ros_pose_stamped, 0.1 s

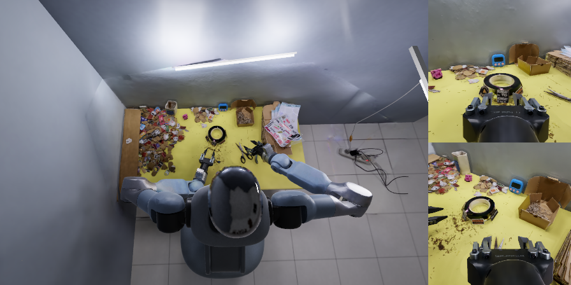R 418 -171 127, 60 43 -67, 59 -81 1, 56. L 404 64 69, 90 -30 -31, -31 -95 1, 43. Camera -22 53 1408, 33 -1 -94, -2 -100 0
right_pose: {position: {x: 0.4183, y: -0.1714, z: 0.1266}, orientation: {x: -0.869, y: -0.284, z: -0.386, w: 0.121}}
right_gripper: {position: 0.0558}
left_pose: {position: {x: 0.4045, y: 0.0636, z: 0.0686}, orientation: {x: 0.800, y: -0.124, z: 0.578, w: 0.098}}
left_gripper: {position: 0.0433}

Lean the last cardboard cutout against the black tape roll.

right_pose: {position: {x: 0.4183, y: -0.1713, z: 0.1263}, orientation: {x: -0.869, y: -0.284, z: -0.386, w: 0.121}}
left_pose: {position: {x: 0.4020, y: 0.0613, z: 0.0789}, orientation: {x: 0.800, y: -0.123, z: 0.578, w: 0.101}}
